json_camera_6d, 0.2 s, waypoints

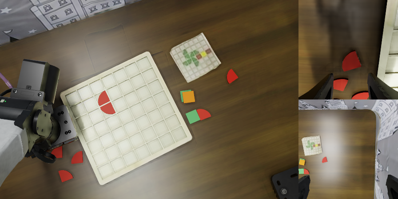R 292 -159 490, -17 -23 96, 94 -34 9, 90. L -192 75 726, -1 20 98, 92 -38 9, 40. Camera 757, 0 -17 -99
{"right": {"position": [0.292, -0.159, 0.490], "rotation": [-0.307, -0.912, -0.271, 0.936, -0.340, 0.087], "gripper": 0.090}, "left": {"position": [-0.192, 0.075, 0.726], "rotation": [-0.393, -0.902, 0.179, 0.919, -0.384, 0.086], "gripper": 0.040}}

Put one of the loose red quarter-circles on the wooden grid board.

{"right": {"position": [0.292, -0.159, 0.490], "rotation": [-0.307, -0.912, -0.271, 0.936, -0.340, 0.087], "gripper": 0.090}, "left": {"position": [-0.192, 0.073, 0.739], "rotation": [-0.389, -0.906, 0.167, 0.921, -0.382, 0.073], "gripper": 0.039}}
